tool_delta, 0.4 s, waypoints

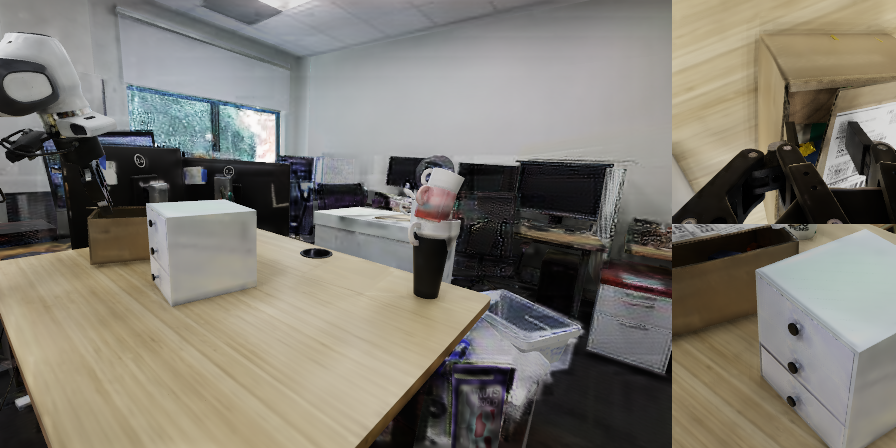R -526 141 745, 8 95 31, -52 -23 82, 40. Camera 277, 1 21 98, 100 -5 0

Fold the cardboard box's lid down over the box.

R500500498500499500499
